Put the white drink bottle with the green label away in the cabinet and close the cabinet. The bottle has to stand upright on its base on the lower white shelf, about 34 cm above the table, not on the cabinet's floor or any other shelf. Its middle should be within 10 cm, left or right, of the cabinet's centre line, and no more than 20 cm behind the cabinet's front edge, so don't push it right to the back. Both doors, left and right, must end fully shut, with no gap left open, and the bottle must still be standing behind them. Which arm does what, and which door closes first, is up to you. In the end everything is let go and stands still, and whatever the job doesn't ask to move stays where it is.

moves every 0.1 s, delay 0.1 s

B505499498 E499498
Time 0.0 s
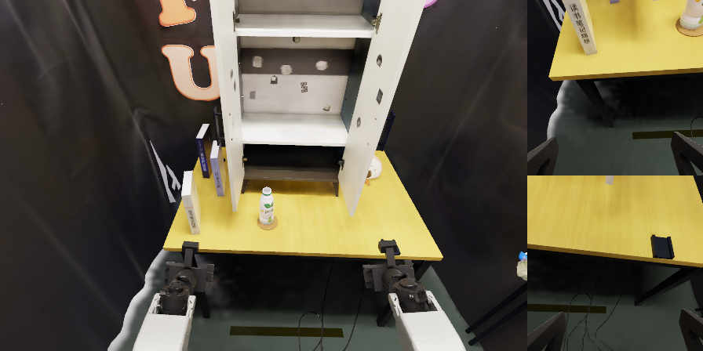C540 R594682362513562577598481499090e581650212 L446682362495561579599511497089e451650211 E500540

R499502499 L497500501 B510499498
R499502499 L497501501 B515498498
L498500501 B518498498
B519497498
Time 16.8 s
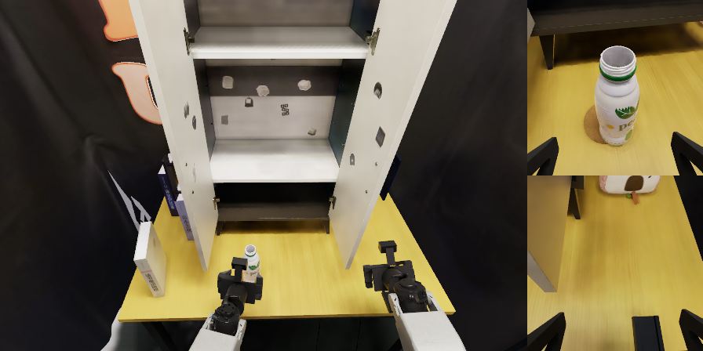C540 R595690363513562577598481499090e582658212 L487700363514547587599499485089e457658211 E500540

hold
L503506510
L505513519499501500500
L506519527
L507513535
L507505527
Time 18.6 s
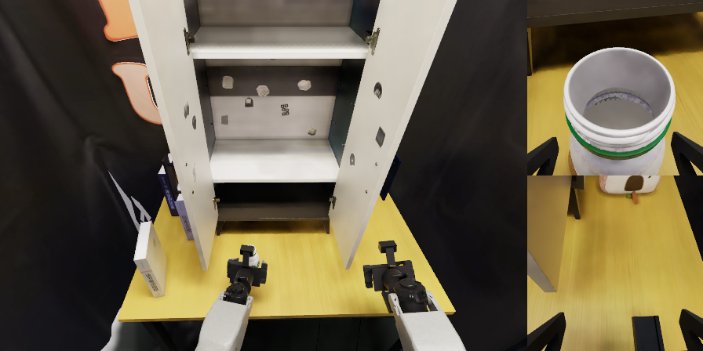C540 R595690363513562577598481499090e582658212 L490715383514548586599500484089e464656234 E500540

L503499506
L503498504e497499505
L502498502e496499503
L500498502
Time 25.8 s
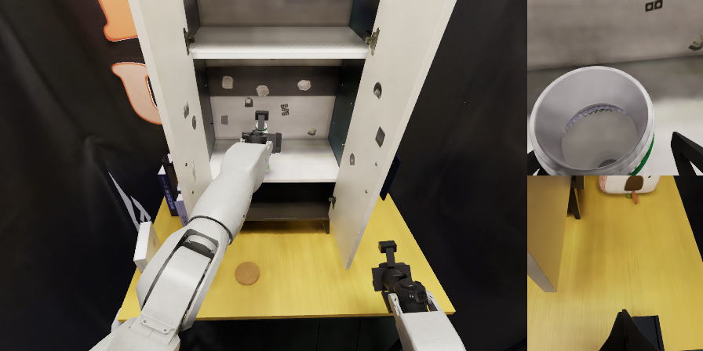C540 R595690363513562577598481499000e582658213 L502631454510548587599499489089e472608301 E500540

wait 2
L499498487
L497495473
R500492501501499500500 L496499464
R500483501503498501500 L494506461500501499500
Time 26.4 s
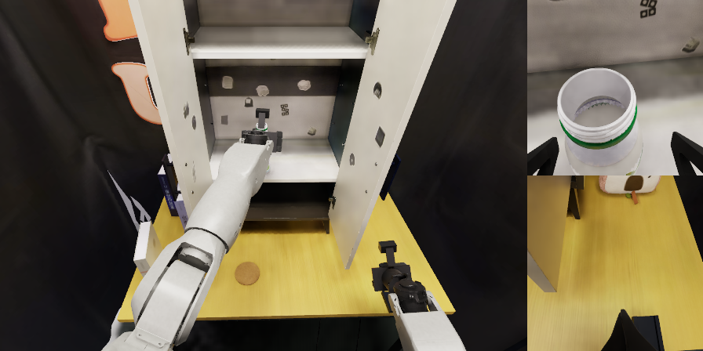C540 R595690363513562577598481499000e583658213 L502627448510547588599500488089e469615296 E500540

R500479502504497501500 L494507460501501499500
R501486501502498501500 L494506473
R502481501503497501500 L494502475501501500500
R501472502505496502500 L492497470502502500500e477521478
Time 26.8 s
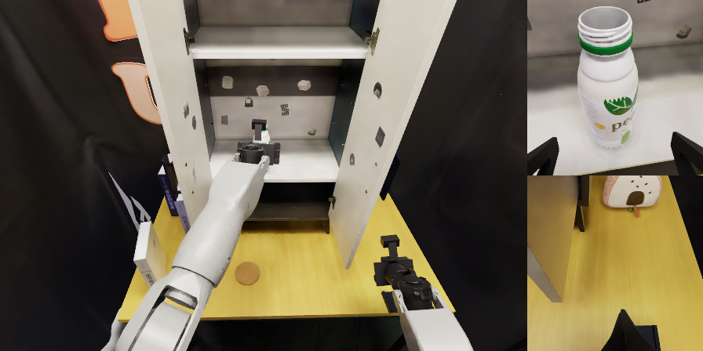C540 R594683364510559580598482501000e584658212 L500629436511546588599499487089e463627286 E500540

R502465502506495502500 L492489464505503499500e472524472
R503475502504497501500 L488500475
R502476501504497501500 L489504475502501500500
R500471501505496503500 L491498470502502500500
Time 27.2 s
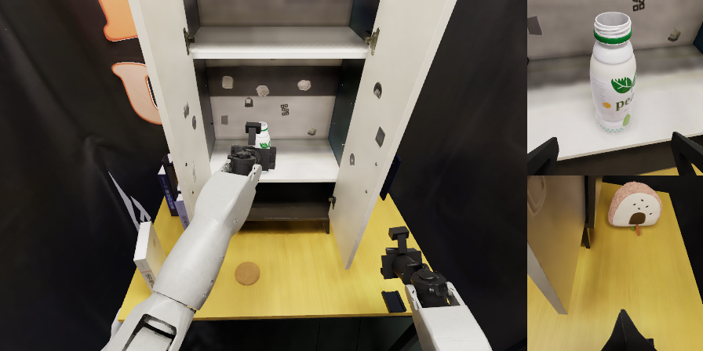C540 R595671365504554584599485505000e589657212 L496625425514542590599499485089e455635277 E500540

R500466502505495503500 L491491464504502499500
R503474502504497501500 L490496476
R502475502504496502500 L489498476502501500500e476508482
R500470502505495503500 L490495471502502500500e472508480
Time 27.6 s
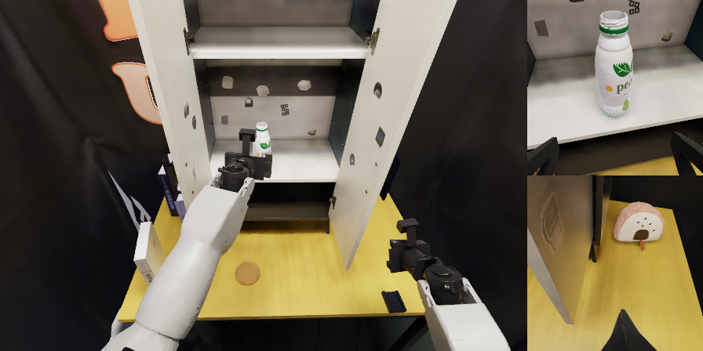C540 R594661365497549587599488510000e592656212 L493623413517538591598499482089e448641268 E500540

R501464503506495503500 L485488466504503500500
R502473502504497502500 L488496476
R501475502504496502500 L490498476501501500500
R500469503505495503500 L490495471502502499500
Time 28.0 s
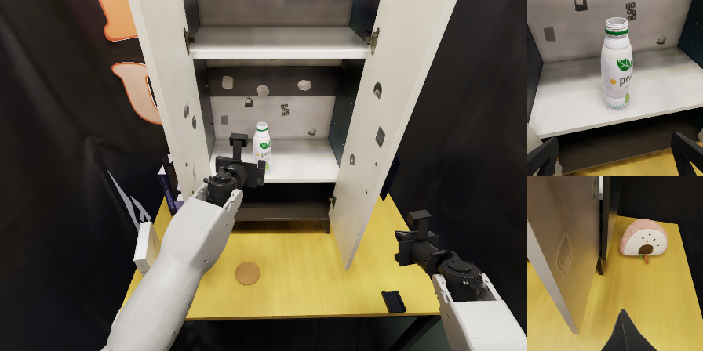C540 R595651365490544589598492515000e596655212 L489619403519534592598500480089e439643261 E500540

R500463504505494503500 L490489464503503499500e470505474
R503472504504497502500 L489496476e472500483
R502472503504496502500 L487495478502501501500
R499469502504494503500e518494507 L487492473503501500500
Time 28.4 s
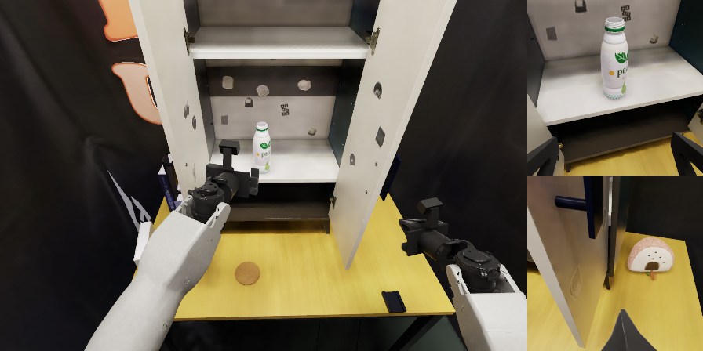C540 R595639367482538591598495521000e600654215 L485615392522532592597500477089e430645253 E500540

R500463503505494503500e521493509 L489489465504503499500
R503474503504496501500 L491497476e476498480
R502472504504496502500 L489496477502502499500e473495481
R499469503504494503500 L486492473503502499500
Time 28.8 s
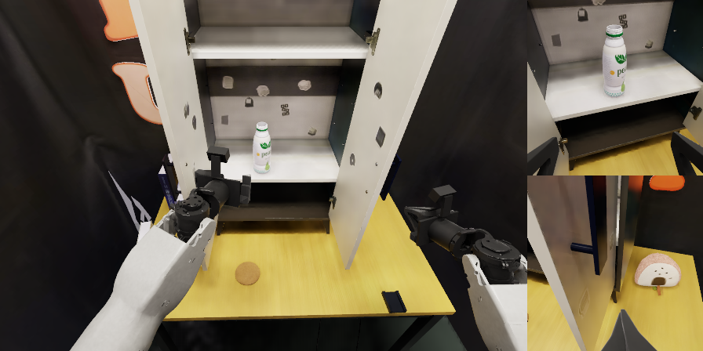C540 R595628367474532591596497528000e605652218 L481612381525527593597499474089e422645244 E500540

R499464503505493503500 L486486466504503499500
R501472503504495501500 L490497476
R503472504504495501500e518491511 L489497478501503500500e473491481
R500468504504493502500 L484492476502504499500e467487477
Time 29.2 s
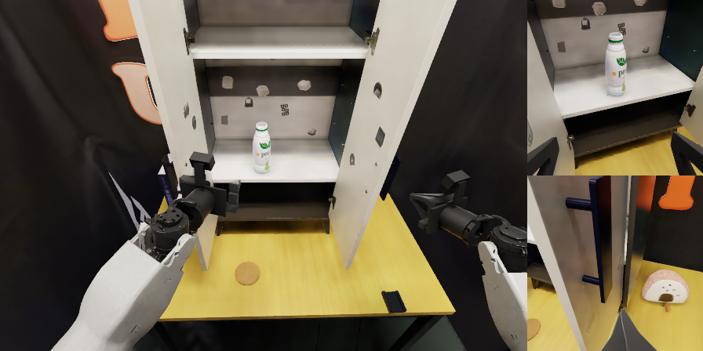C540 R595618368467527590594499535000e609651222 L476607372527523593596500472089e414644237 E500540

R501464505505493502500 L479486471504504500500
R501473505504496501500 L484493480503502501500
R501474506503495502500 L484496486501504500500
R499470507503493503500e519487517 L478491487501507499500
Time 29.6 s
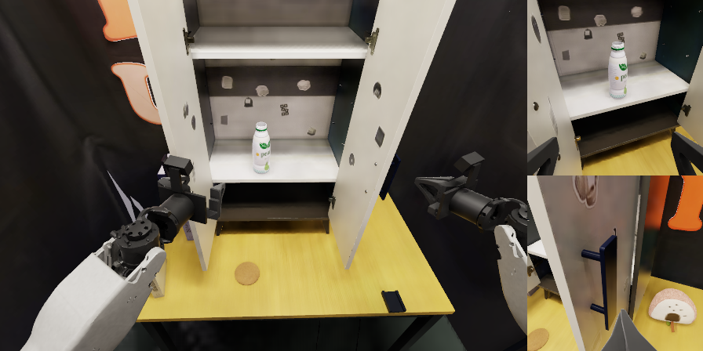C540 R594606370458521589590499543000e614648227 L469602364531518593595501469089e402639228 E500540

R501465508505493502500e522485520 L465486488503505500500
R503473506504496500500 L476493493502503501500
R500475508503495501500 L483497499500505500500
R498471510504493502500 L479493504500507498500
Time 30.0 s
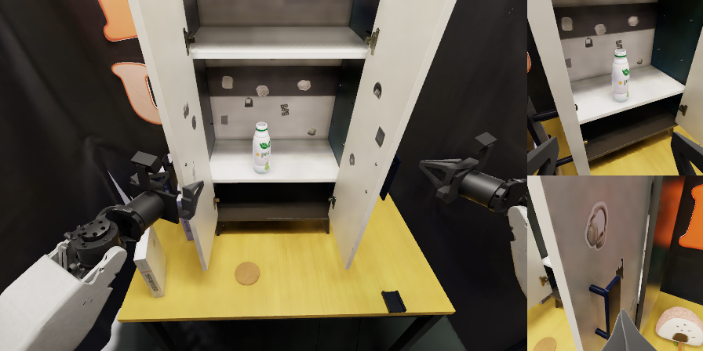C540 R593594372449514585586500552000e621643234 L459597360539515591592500460089e392631222 E500540

R499467513504492503500 L465487509502505499500
R501473509504495502500 L472492509
R503486505e511491507 L480494509500503500500
R501497501e510494499 L479492512500506499500
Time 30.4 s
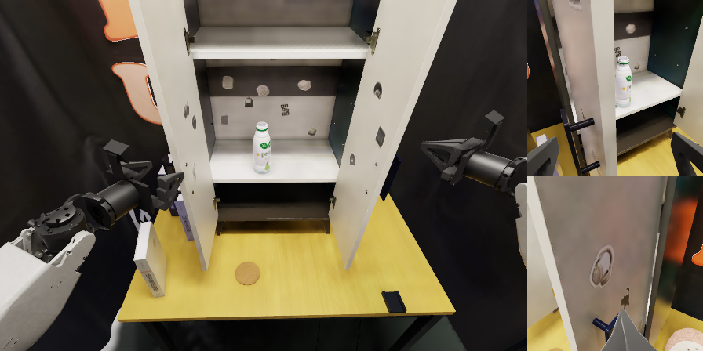C540 R592583376441508580581500559000e623639242 L449593363545513588589500454089e385625222 E500540

R501504500 L472488516501506499500
R500503500 L472486516
L481488512502502500500
L488491510501504500500
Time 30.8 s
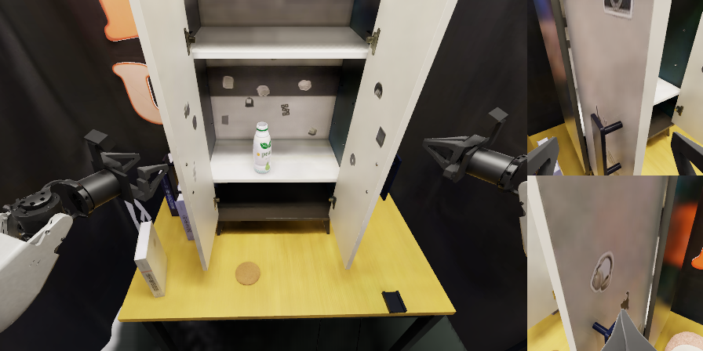C540 R593583376441508580581500559000e625638241 L439590368550513586586499450089e382621224 E500540

Re507496498 L487493510500503500500
Re508495497 L485493510500501500500
L490493507501502499500e500498507
L493494506
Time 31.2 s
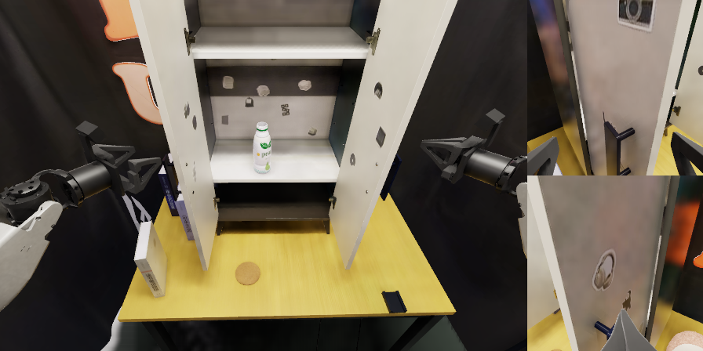C540 R592584376441509580580500560000e627637241 L436588371555512583583499445089e380618227 E500540

L494495505
L494496505500501500500
L495496504
Re508495498 L493495505501501500500
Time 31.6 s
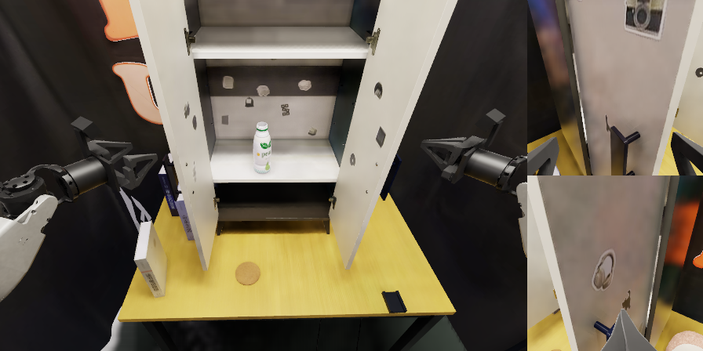C540 R592583376441509580580500560000e627637241 L433586373557511582582499443089e379617228 E500540

Re509495498 L496496503
L498498502
hold
hold
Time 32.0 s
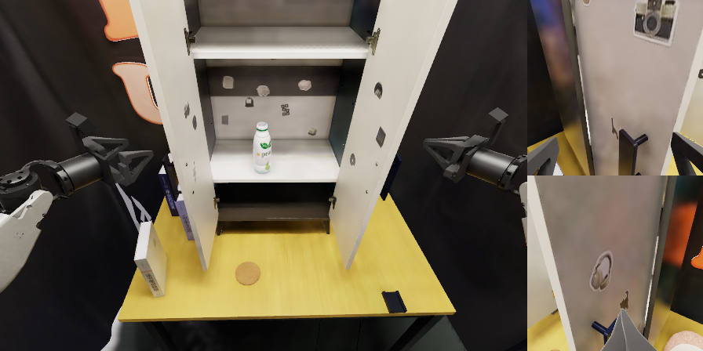C540 R593583376441509580581500559000e629636240 L431585374557511581582499443089e379616229 E500540

hold
R492500510 L509499509500500500492
R485500519 L518500518500500500492
R479500525 L524496524501500499485
R478492527 L525493526501500499485
R480492524501500500500 L522494523501500499485
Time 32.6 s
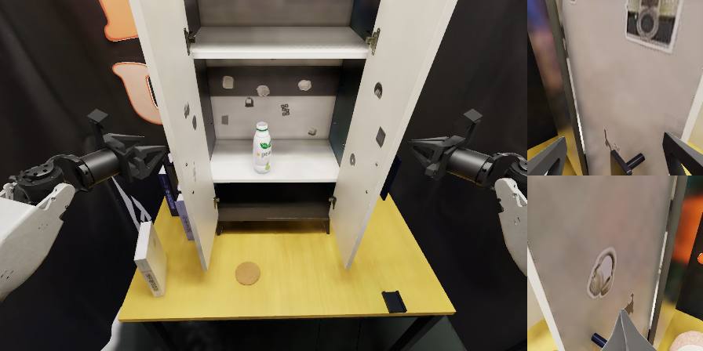C540 R586586383441511580580501560000e627635245 L440586380558511581581499441072e382618237 E500540

R476494515e491498518 L525494516501499499485
R470495507 L531496509501499499485
R464496502 L538499504500500499485
R460497501 L541499502500501499485
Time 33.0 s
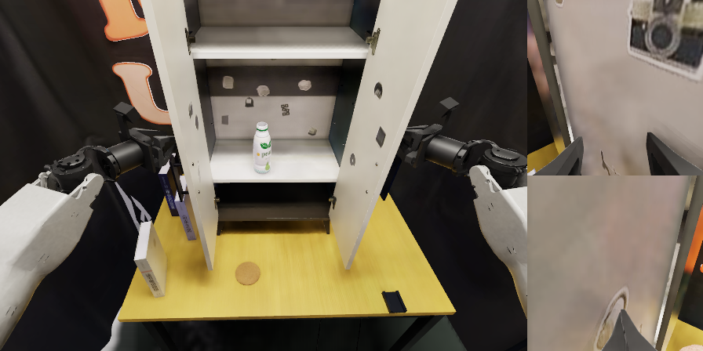C540 R579584389442509581581499559000e623634253 L447585386557510582582499443050e388621245 E500540

R463498500 L535498501500501500485
R463500502 L532497504500501500485
R464498506 L533497508500500500485e525512518
R466495508e487499515 L532497509501500499485e527513518
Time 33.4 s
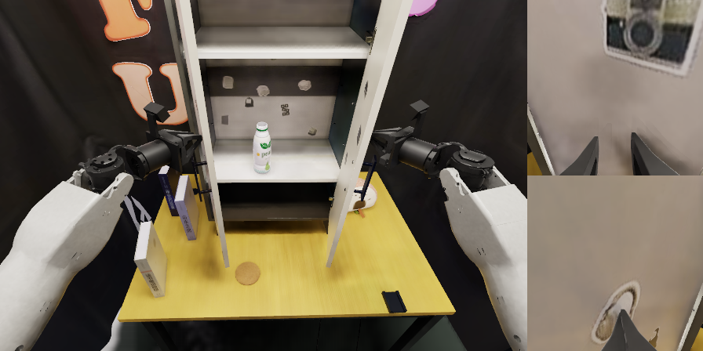C540 R563586390442510580581500559000e615637256 L463586387557511581582500442022e396625251 E500540

R466495511e487497517 L536498512501501498488
R467495513 L536499514500501499491
R471495515 L530497516500500500494
R470495518 L528496519
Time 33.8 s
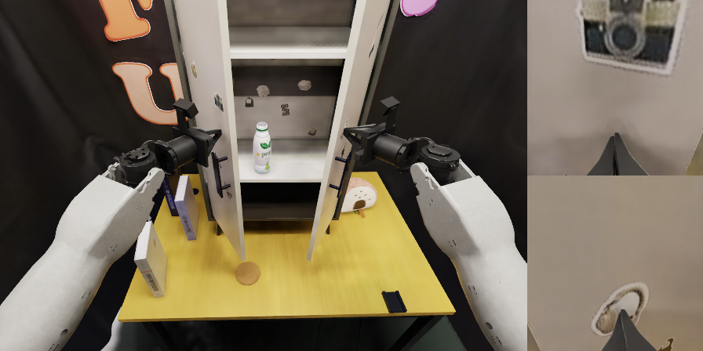C540 R551586394441511580581500559000e609637262 L477585392558510581581500441000e405628259 E500540

R471495521 L528497522
R473495521 L527497522
R474495523 L525496524
R475495526 L525497527
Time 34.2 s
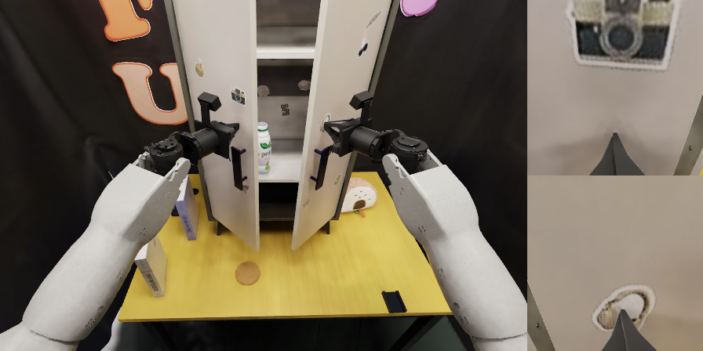C540 R540586402441510580581500559000e601635270 L487585400558510581581500442000e414628268 E500540

R477495526 L523497527
R479495527e486485524 L520497529
R481495530e486484525 L518497531
R484495529 L516497530e526493522
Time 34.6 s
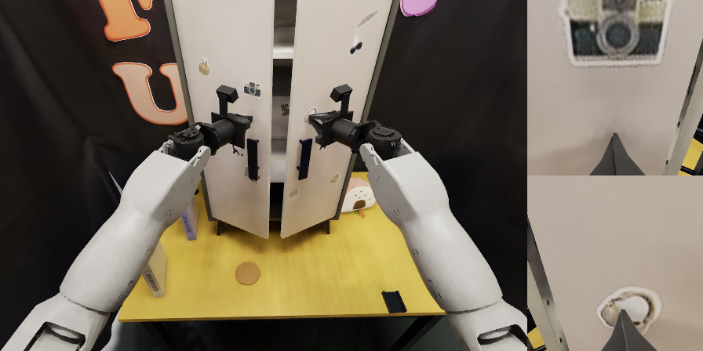C540 R532586413442510581581500559000e595631278 L495586411558511581582500442000e422625277 E500540

R487494527 L513497529e525492520
R489495525 L513498526
R491496522 L509497523
R492495518 L507497519
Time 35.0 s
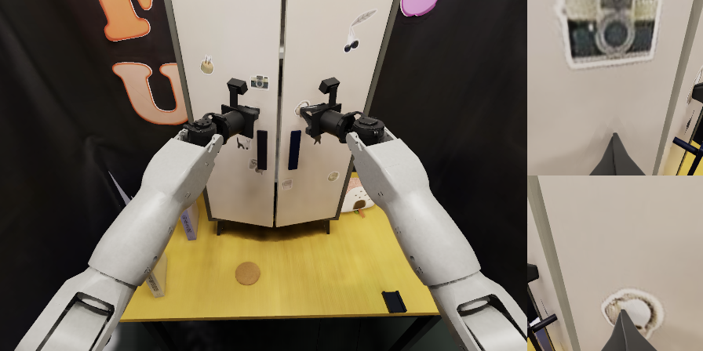C540 R528586423442510580581501559000e590625286 L499586422557511581582499442000e430622285 E500540

R494495514 L506497515
R495496511 L504498512
R496497509 L504498509
R497497508 L503499508
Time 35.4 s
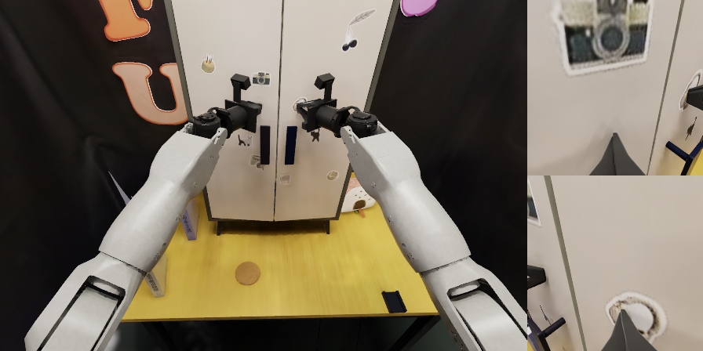C540 R526585429442510580581501559000e587622289 L500585428557510581582499442000e433619289 E500540

R497497507 L503499507
R497497507 L503499507
R497497504 L502499505
R498497504 L502499504
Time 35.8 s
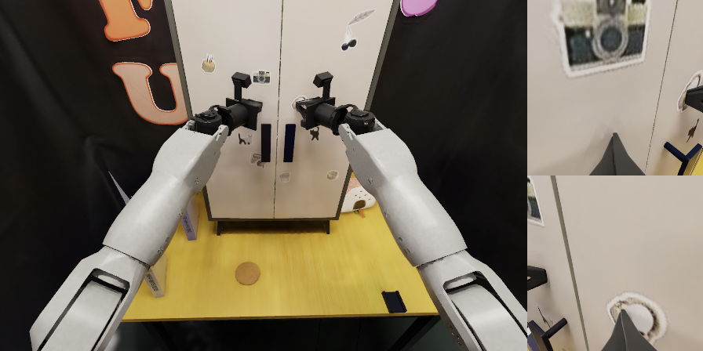C540 R526585432442510581581501559000e586620291 L501585431557510581582499443000e435617291 E500540

R498497504 L502500505
R498498504 L502500504
R498498502 L502500502
R498498502 L504500501
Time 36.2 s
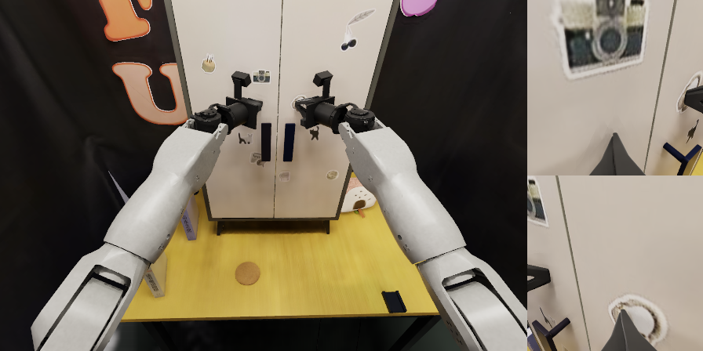C540 R525585432440510580580501560000e586620292 L501585432558510581581499441000e435617291 E500540

R498498502 L503500501
R497498502 L503500501
R498498502 L504500501
R498498502 L504500501
R498498502 L504500501
R498498502 L503500501
R498498502 L503500501
R497498502 L504500501
R498498502 L503500501
R498498502 L504500501
R500493490 L501495489
R503489478 L498491477
R504476472 L498480471
R507473475 L493478475
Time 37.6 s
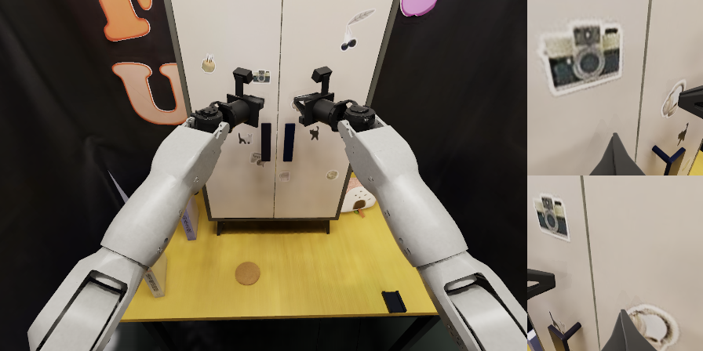C540 R524581429441509580580500559000e586620291 L502581428558509581581501442000e434617290 E500540

R511471479 L492474478
R508468478 L494471478
R503478485 L498483486
R501491494 L499497495
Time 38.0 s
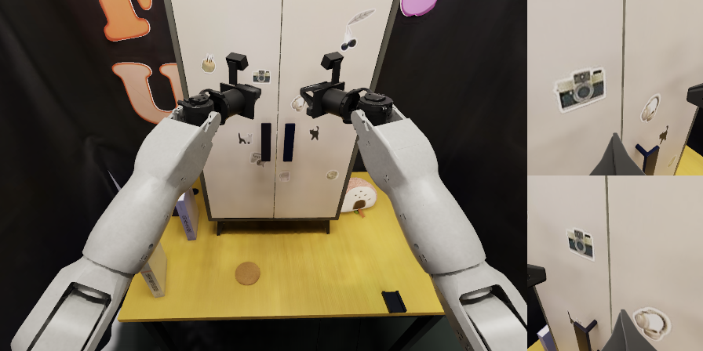C540 R526568418440509580580500560000e590622289 L500569418558509581581500441000e430618288 E500540

R502501500 L498505500
R502502501 L498505501
R502502501 L498504501
L499504500
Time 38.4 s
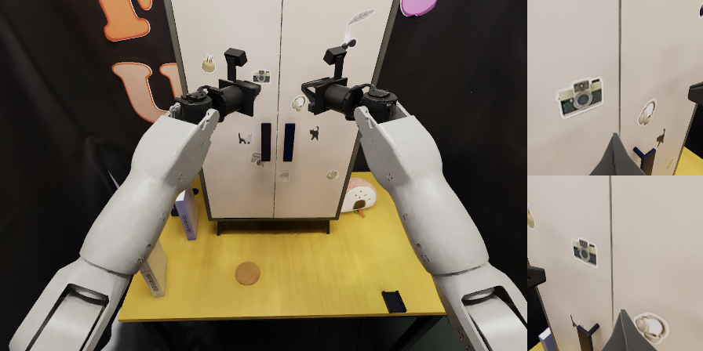C540 R527567418440508580580500560000e590622289 L500567417558508581581501441000e429618288 E500540

L499503500
L499502500
hold
hold
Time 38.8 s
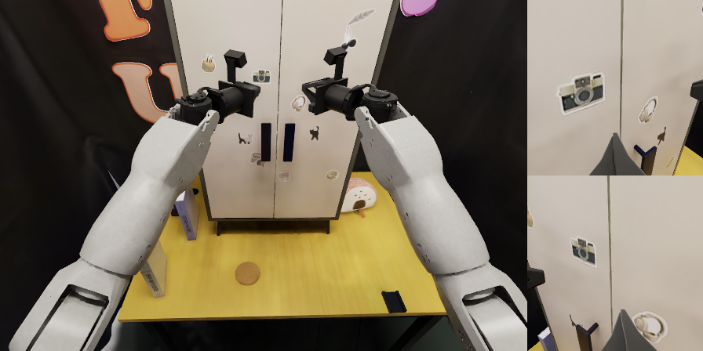C540 R527567418440508580580500560000e590622289 L499568417558509581581500442000e429619288 E500540

hold
R500500500500500500540 L500500500500500500540
R500500500500500500540 L500500500500500500540
R500500500500500500540 L500500500500500500540
R500500500500500500540 L500500500500500500540
R500500500500500500536 L500500500500500500538
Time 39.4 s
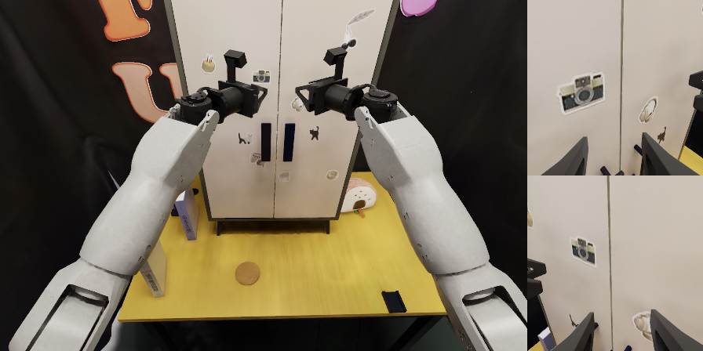C540 R527567418441508580580500560051e590622289 L499568417558509581581500442050e429619288 E500540

R500500500500500500521 L500500500500500500523
R500500500500500500506 L500500500500500500508
hold
hold
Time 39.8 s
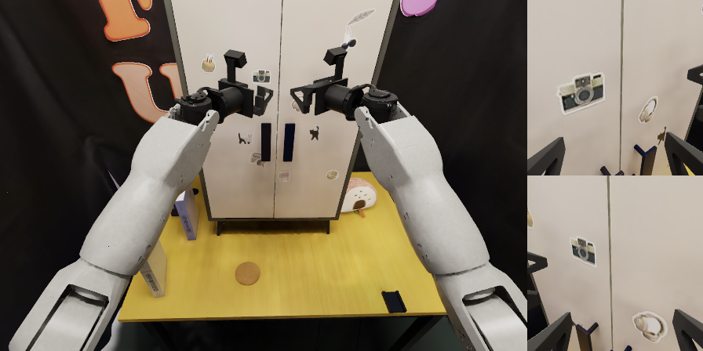C540 R527567418441508580580500560079e590622289 L499568417558509581581500442079e429619288 E500540

hold
hold
hold
hold
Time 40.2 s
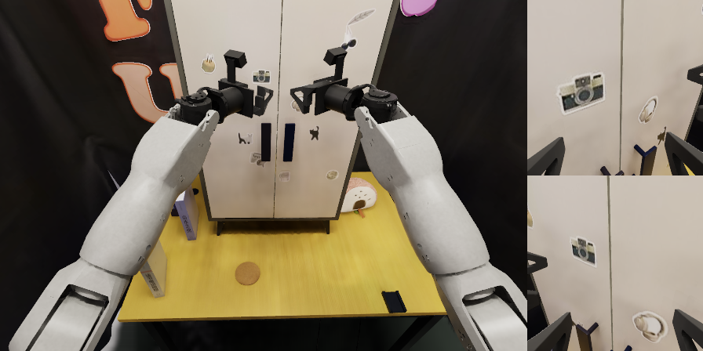C540 R527567418440508580580500560079e590622289 L499568417558509581581500442079e429619288 E500540

hold
hold
hold
hold
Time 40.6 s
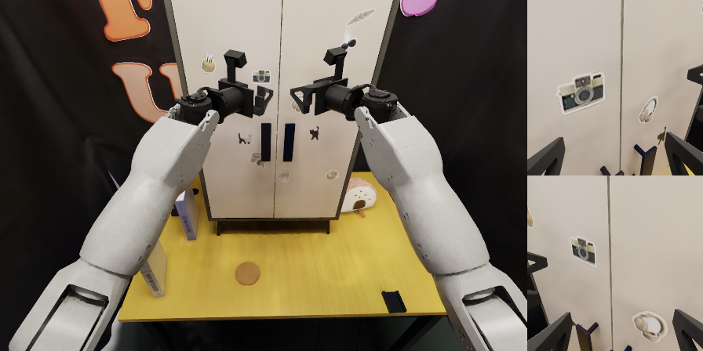C540 R527567418440508580580500560079e590622289 L499569417558509581581500442079e429619288 E500540

hold
hold
hold
hold
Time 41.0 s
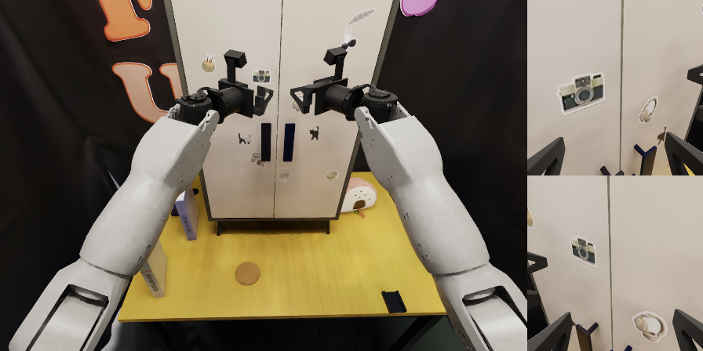C540 R527567418440508580580500560079e590622289 L499569417558509581581500442079e429619288 E500540

done
